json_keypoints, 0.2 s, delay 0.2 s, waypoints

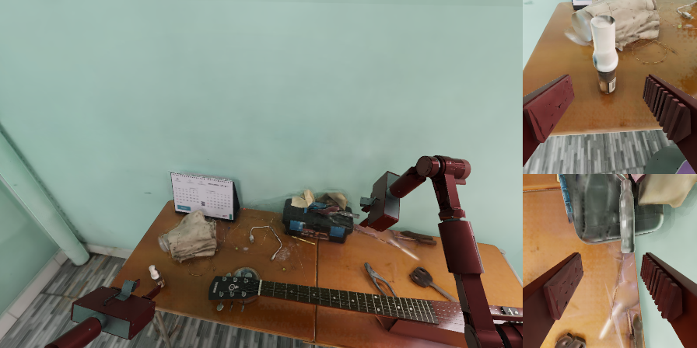R 644 -367 136, 29 15 -95, 90 -39 21, 50. L 455 317 76, 77 -23 -60, -29 -96 0, 60. Base. Camera 102 0 781, 77 -3 -64, -3 -100 0
{"right": {"points": [609.0, -385.2, 249.5, 612.2, -353.9, 128.5, 675.2, -381.0, 143.6]}, "left": {"points": [362.8, 345.3, 147.5, 443.7, 279.2, 76.2, 466.5, 355.6, 75.9]}, "base": [0.0, 0.0, 0.000]}

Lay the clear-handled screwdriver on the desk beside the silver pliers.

{"right": {"points": [621.6, -387.9, 261.9, 627.9, -356.1, 141.1, 692.1, -379.1, 159.0]}, "left": {"points": [364.1, 344.8, 149.2, 444.2, 279.1, 76.7, 466.9, 355.4, 76.4]}, "base": [0.0, 0.0, 0.001]}
